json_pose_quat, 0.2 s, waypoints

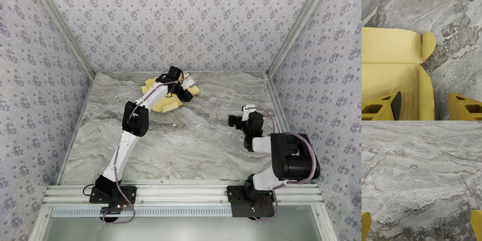R 375 -320 60, 87 -4 -49, -3 -100 3, 93. L 545 -45 26, 26 -61 -75, -87 -48 9, 43. Camera -113 -3 855, 50 1 -86, 0 -100 -1
{"right": {"position": [0.375, -0.320, 0.060], "rotation": [0.022, 0.862, -0.003, 0.507], "gripper": 0.093}, "left": {"position": [0.545, -0.045, 0.026], "rotation": [0.217, 0.812, -0.463, 0.283], "gripper": 0.043}}

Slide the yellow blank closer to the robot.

{"left": {"position": [0.544, -0.041, 0.023], "rotation": [0.212, 0.820, -0.457, 0.271], "gripper": 0.011}}
